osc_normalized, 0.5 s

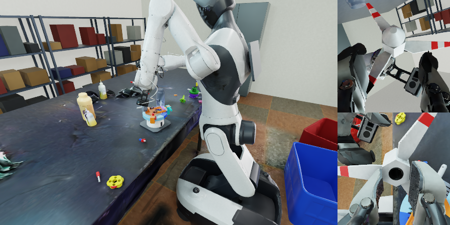R 432 141 318, -23 92 -31, 83 2 -56, 29. L 389 204 320, 61 -64 -46, 79 54 29, 56. Camera -279 985 684, 46 -75 -47, -85 -53 0

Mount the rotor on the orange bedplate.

[0.002, -0.002, 0.000, 0.000, 0.000, 0.000, 1.00, 0.095, -0.086, -0.080, 0.000, 0.000, 0.000, 0.06]
